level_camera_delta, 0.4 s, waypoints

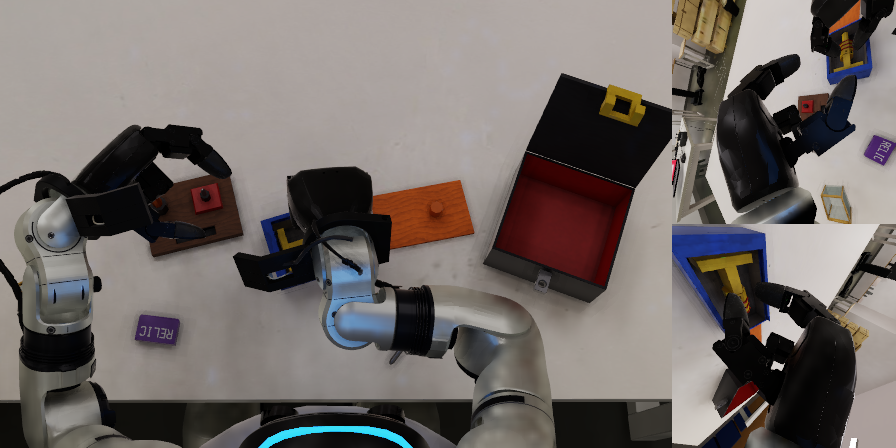R -39 816 283, -10 99 -3, -34 -1 94, 19, tips 5 72 130, 4 99 126, -40 44 61. L -136 716 285, 83 50 -24, -33 10 -94, 54, tips -6 -55 133, -7 -117 135, -41 -42 56. Camera 874, -1 94 34, 100 1 0

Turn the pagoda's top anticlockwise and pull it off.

R494532499500499499498t500500500i500499500 L500500500500500500496
